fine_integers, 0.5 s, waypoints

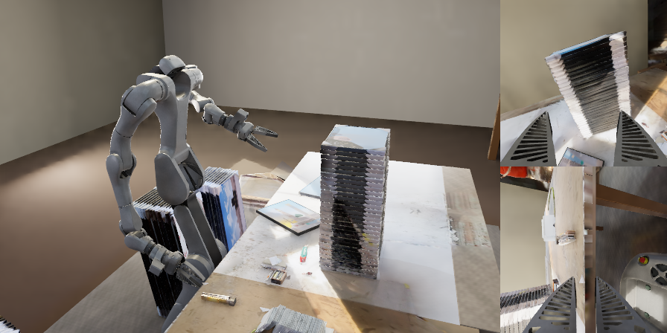R 225 -263 8, 90 -1 -43, -43 1 -90, 35. L 364 254 485, 94 -1 -35, -12 -95 -29, 119. Camera 967 -1663 1095, -32 88 -34, 94 35 0
22494,-26317,765,-15241,15403,-9639,3457,36420,25446,48463,-24131,3940,-16831,11874

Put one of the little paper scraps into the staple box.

22931,-26198,683,-15288,15430,-9602,0,36420,25446,48463,-24131,3940,-16831,11874
